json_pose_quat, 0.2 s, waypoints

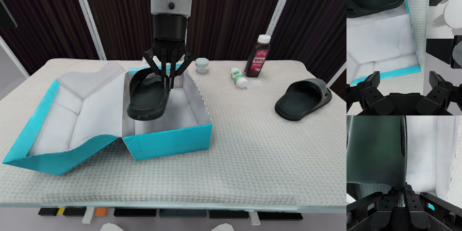R 447 -10 143, -28 6 -96, 1 -100 -7, 6. L 325 244 308, -4 -2 -100, -100 0 4, 85. Camera 81 -21 381, 71 -1 -70, -1 -100 0
{"right": {"position": [0.447, -0.010, 0.143], "rotation": [0.033, -0.989, -0.012, 0.142], "gripper": 0.006}, "left": {"position": [0.325, 0.244, 0.308], "rotation": [0.019, 0.706, -0.708, -0.006], "gripper": 0.085}}

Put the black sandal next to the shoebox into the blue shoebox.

{"right": {"position": [0.450, -0.006, 0.094], "rotation": [0.031, -0.990, -0.013, 0.134], "gripper": 0.000}}
